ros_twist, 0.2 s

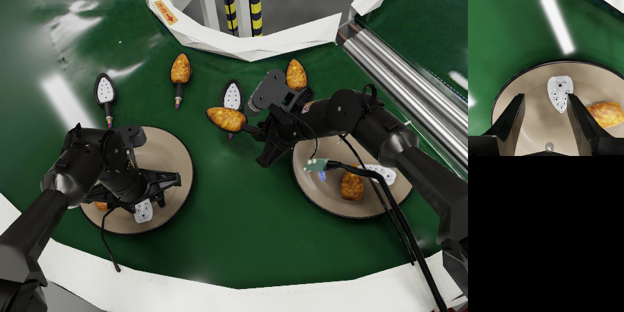R 423 38 116, 30 63 -71, -87 48 6, 14. L 305 245 59, 4 -5 -100, -19 98 -5, 47. Camera -12 -6 856, 46 10 -88, 4 -99 -10

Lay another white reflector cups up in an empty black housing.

right_twist: {linear: {x: 0.070, y: 0.003, z: 0.030}, angular: {x: -0.04, y: -0.01, z: -0.80}}
right_gripper: {position: 0.000}
left_twist: {linear: {x: -0.006, y: 0.004, z: -0.002}, angular: {x: 0.04, y: 0.02, z: 0.06}}
left_gripper: {position: 0.046}
